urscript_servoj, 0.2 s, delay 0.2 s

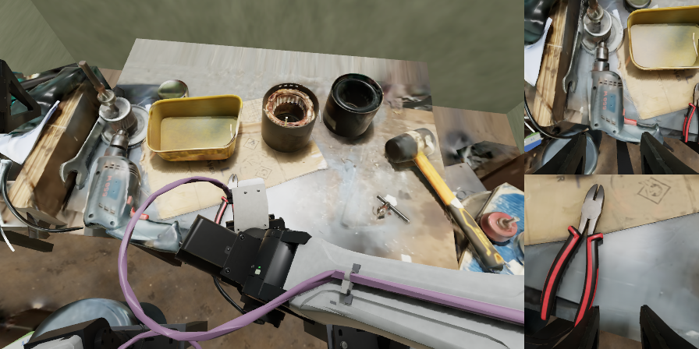R joints 65 88 42 -26 29 53, 197 5 74, 56 5 -83, 13 -99 3, 27. L joints 12 74 90 -78 5 12, 274 272 317, 48 1 -88, -1 -100 -1, 35. Camera 61 2 573, 43 -4 -90, -4 -100 2
servoj([1.1403, 1.5332, 0.7396, -0.4506, 0.5099, 0.9207]) # right
rq_move(178) # right
servoj([0.2113, 1.2848, 1.5689, -1.3694, 0.0921, 0.2012]) # left
rq_move(156) # left

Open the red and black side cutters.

servoj([1.1810, 1.6008, 0.7635, -0.3992, 0.5612, 0.9720]) # right
rq_move(180) # right
rq_move(157) # left
